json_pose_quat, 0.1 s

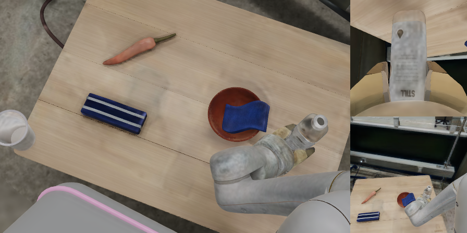R 527 -166 105, 70 -43 -58, 52 85 0, 53. Camera 149 -7 1310, 25 11 -96, 41 -91 0
{"arm": {"position": [0.527, -0.166, 0.105], "rotation": [0.443, 0.241, 0.855, -0.124], "gripper": 0.053}}

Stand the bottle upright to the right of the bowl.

{"arm": {"gripper": 0.021}}
